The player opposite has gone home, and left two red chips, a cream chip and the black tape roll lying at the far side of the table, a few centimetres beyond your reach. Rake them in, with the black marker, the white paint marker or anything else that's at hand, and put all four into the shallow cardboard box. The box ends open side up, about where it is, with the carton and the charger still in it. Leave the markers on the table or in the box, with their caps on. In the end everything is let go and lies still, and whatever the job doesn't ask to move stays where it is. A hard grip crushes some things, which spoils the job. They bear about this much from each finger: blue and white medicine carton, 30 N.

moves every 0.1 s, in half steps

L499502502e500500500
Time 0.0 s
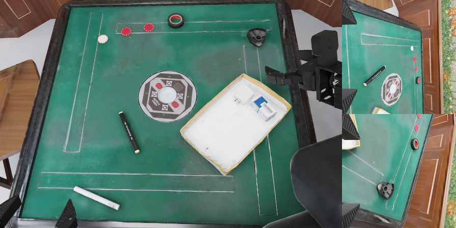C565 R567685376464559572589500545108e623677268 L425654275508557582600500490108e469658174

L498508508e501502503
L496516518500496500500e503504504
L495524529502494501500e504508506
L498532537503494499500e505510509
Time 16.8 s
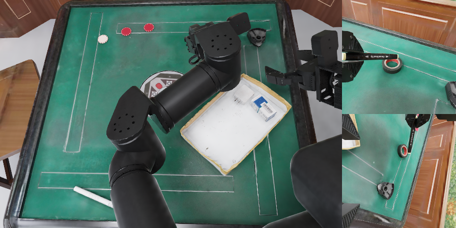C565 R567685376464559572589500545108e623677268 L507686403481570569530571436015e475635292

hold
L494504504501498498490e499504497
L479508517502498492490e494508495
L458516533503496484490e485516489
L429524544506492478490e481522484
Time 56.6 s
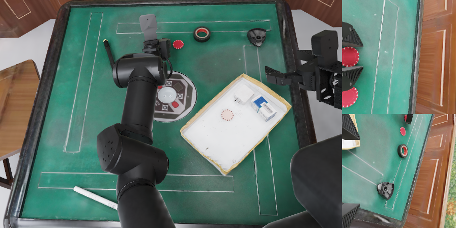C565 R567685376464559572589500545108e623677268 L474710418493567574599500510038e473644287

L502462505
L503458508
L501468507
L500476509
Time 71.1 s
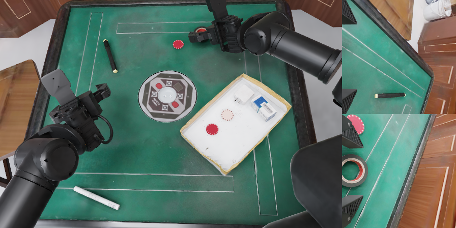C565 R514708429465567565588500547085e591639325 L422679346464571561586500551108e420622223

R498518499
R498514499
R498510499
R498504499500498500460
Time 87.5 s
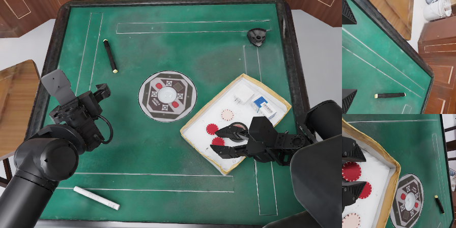C565 R519707320429563531539499592038e643635318 L422680346464571561586500551108e420622223

R500510496498500499514
R500506496497500501512
R499502497499500502511
hold
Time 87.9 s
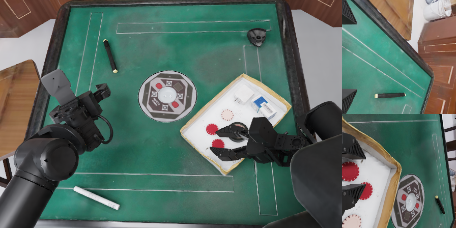C565 R519707319428562531539500592047e643635318 L422680346464571561586500551108e420622223

R501504498
hold
hold
hold
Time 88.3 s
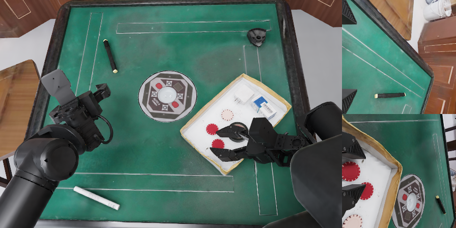C565 R519708319428563531539500592049e643635318 L422680346464571561586500551108e420622223

R500464500
R500430500
R496428505504498502540
R496454505504498502540
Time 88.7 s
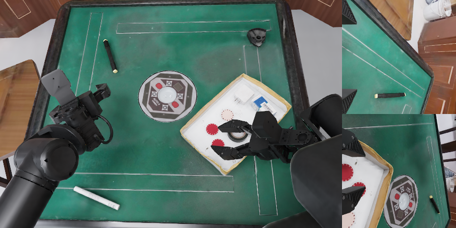C565 R519699319428563530539500592057e644631319 L422680346464571561586500551108e420622223

R498480504500500500540
R498490504500500500533
R501496503502500501521
R499496502502500501512
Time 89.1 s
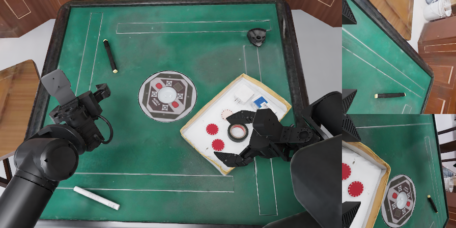C565 R519697319428563530539500592105e645630319 L422680346464571561586500551108e420622223

R500498500500500500505
hold
hold
hold
R507490536501514503500e506500496
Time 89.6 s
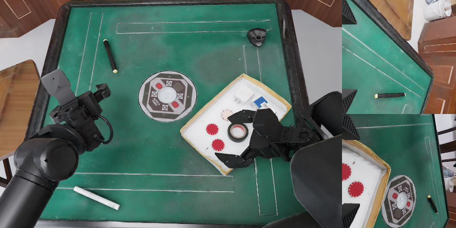C565 R519696320428562531540500592108e646630318 L422680346464571561586500551108e420622223

R537466628507544508500e525494485
R591440726512578512500e547488471
R648426765513596515500e557482463
R672426732514590513500e553480463
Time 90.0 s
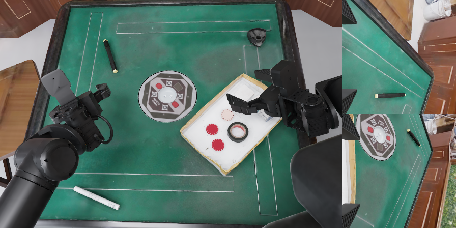C565 R540683362451553569581499558108e653627314 L422680346464571561586500551108e420622223

R636450648510562507500e537484473
R563480558504526502500e515492487
R515500511
R502504501
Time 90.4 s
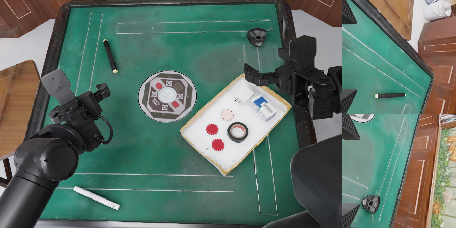C565 R552679375464550579591500542108e657626311 L422680346464571561586500551108e420622223

hold
hold
hold
hold
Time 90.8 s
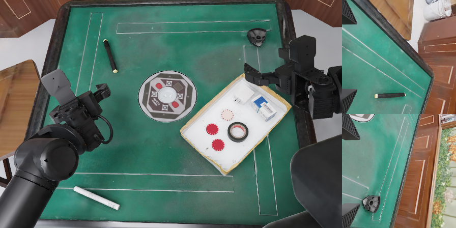C565 R552679375464550579591500542108e657626311 L422680346464571561586500551108e420622223

hold
hold
hold
hold
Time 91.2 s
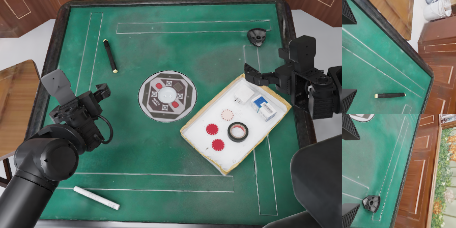C565 R552679375464550579591499542108e657626311 L422680346464571561586500551108e420622223

hold
hold
hold
hold
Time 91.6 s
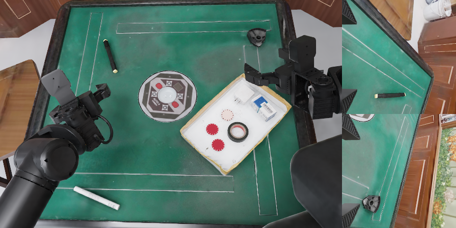C565 R552679375464550579591499542108e657626311 L422680346464571561586500551108e420622223

done
